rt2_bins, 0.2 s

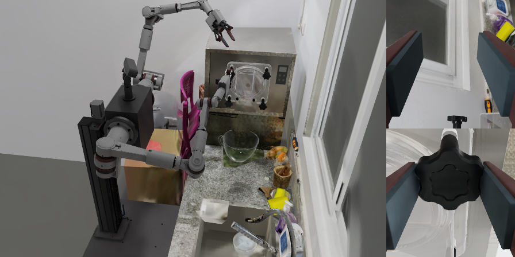R 547 255 768, 18 98 0, 1 0 100, 40. L 529 241 956, 55 -71 -45, -63 0 -77, 38. Base. Head 24 24. Camera 614 -1531 1631, -12 82 -56, 99 15 0

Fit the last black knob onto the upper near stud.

0 128 130 128 128 128 128 255 128 128 128 128 128 128 126 128 128 128 128 128
